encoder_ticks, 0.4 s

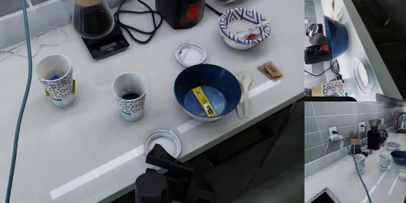R joints 19 73 21 26 17 98, 349 115 53, 91 2 -42, -42 -1 -91, 73. Camera -2 -5 813, 54 19 -82, 33 -94 0
2267,2876,2290,2338,2236,3162,73

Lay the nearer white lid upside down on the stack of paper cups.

2258,2920,2299,2372,2229,3157,73
